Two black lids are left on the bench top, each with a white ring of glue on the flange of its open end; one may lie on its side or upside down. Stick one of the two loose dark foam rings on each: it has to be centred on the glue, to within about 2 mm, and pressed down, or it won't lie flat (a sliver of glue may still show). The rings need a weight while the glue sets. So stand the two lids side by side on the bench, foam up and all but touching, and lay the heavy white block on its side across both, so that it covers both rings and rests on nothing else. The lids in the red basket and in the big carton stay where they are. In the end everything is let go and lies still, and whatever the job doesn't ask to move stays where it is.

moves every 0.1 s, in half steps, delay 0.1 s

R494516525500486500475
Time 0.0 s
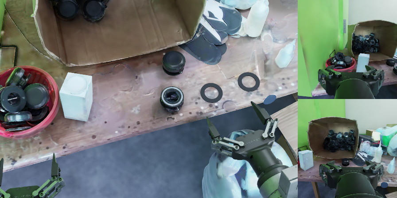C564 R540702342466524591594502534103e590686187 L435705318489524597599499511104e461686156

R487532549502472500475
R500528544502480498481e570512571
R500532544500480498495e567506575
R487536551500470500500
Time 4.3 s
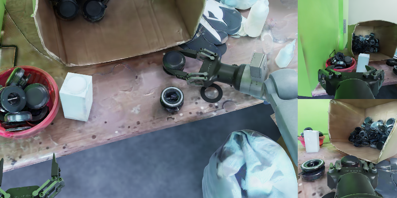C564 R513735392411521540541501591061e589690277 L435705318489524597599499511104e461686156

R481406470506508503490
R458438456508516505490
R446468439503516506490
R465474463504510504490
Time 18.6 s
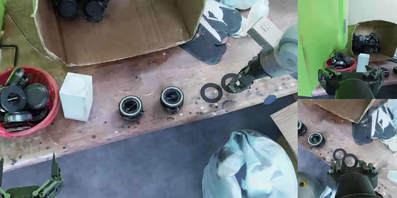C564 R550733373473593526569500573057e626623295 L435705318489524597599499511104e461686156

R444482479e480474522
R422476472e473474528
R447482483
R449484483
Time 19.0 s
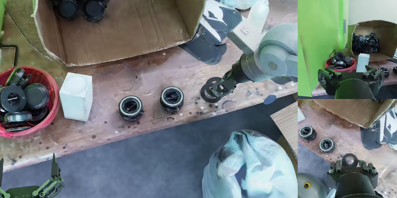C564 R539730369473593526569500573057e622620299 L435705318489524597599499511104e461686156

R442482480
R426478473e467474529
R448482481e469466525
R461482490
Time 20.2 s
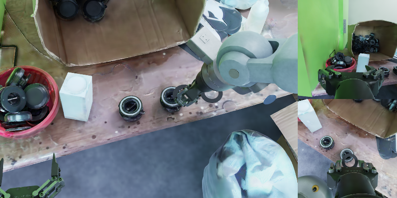C564 R519725361473593526569500573057e610610308 L435705318489524597599499511104e461686156

R482490496
R488494497
R492496499e487480505
R496496502e490480503
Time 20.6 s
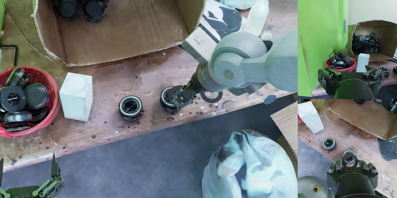C564 R517725360473593526568500573057e606605310 L435705318489524597599499511104e461686156

R496494502
R496496500
R496496500
R498496500
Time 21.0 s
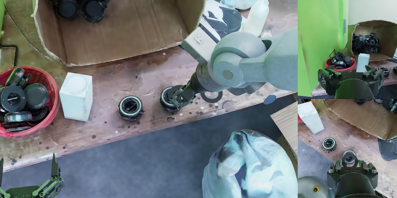C564 R516724360473593526568499573057e605604310 L435705318489524597599499511104e461686156

R498496502
hold
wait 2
R489512511
R480522518
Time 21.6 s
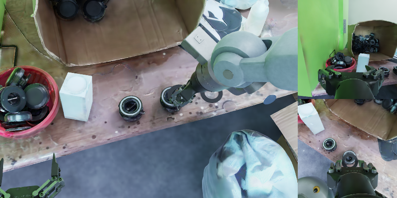C564 R516724361473593526568499573057e604603311 L435705318489524597599499511104e461686156

R482524520
R486518519e460488516
R493518511e465482513
R501516506
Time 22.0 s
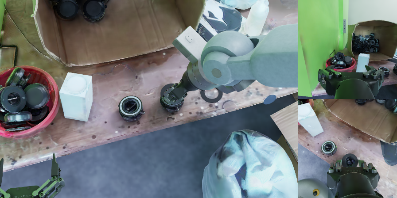C564 R512728364472592526568500573057e598604314 L435705318489524597599499511104e461686156

R506514503
R502512500
R502514500e481490506
R502516498e479488506
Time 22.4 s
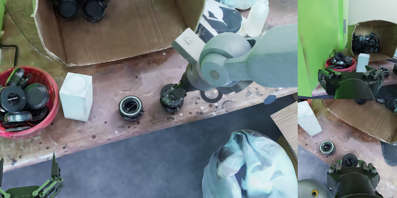C564 R512731364472592526568500573057e596603315 L435705318489524597599499511104e461686156

R504514500
R504508500
R502504500
hold
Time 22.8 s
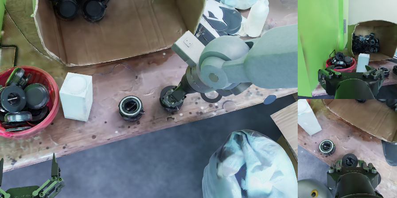C564 R512732364472592526568500573057e593602315 L435705318489524597599499511104e461686156

R502500500
hold
Re492490501
Re492490501
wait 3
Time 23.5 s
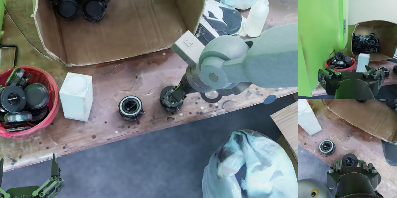C564 R512732364473593526568500573057e593601316 L435705318489524597599499511104e461686156

R502500500498500500515
R502500500498500500515
R502500500500500500512
hold
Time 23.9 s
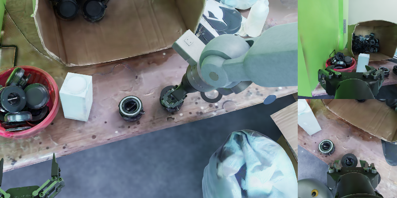C564 R512732364473593526568500573071e592601316 L435705318489524597599499511104e461686156

hold
hold
hold
R525490506
R555482513
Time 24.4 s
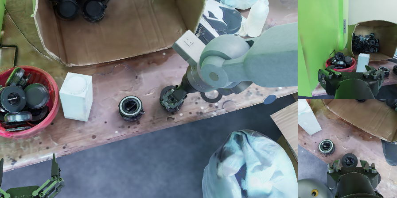C564 R513732364472593526568500573071e593601315 L435705318489524597599499511104e461686156

R549484513
R547502511
R555514509
R571520517
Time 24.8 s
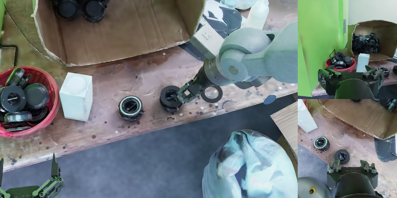C564 R523730367472592526568500574071e599599312 L435705318489524597599499511104e461686156

R545512512
R533514511
R529516509e502500498
R533518507e500500500
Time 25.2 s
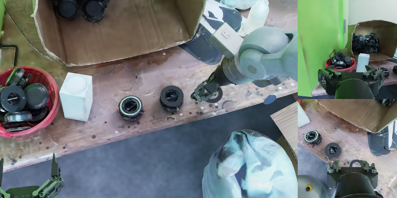C564 R532733369472593526568500573071e603600311 L435705318489524597599499511104e461686156

R525514506
R517510508
R516510506
R516510504
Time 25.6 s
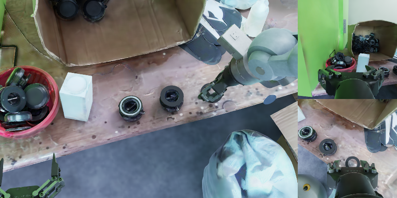C564 R536736370472593526568500573071e604600310 L435705318489524597599499511104e461686156

R516508504
R516508504
R514508503
R508506503
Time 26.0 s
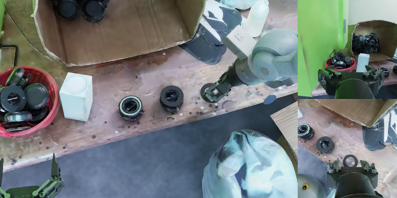C564 R539737371472593526568500573071e604601310 L435705318489524597599499511104e461686156

R504504502
hold
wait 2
R500516498
R500530498
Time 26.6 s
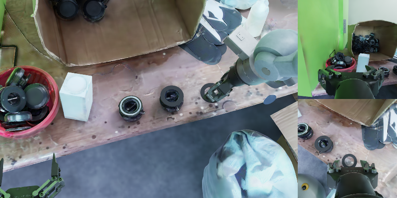C564 R539738371472593526568500573071e604601310 L435705318489524597599499511104e461686156

R500528498
R500516502
R498506504500500500477
R498502502500500500477
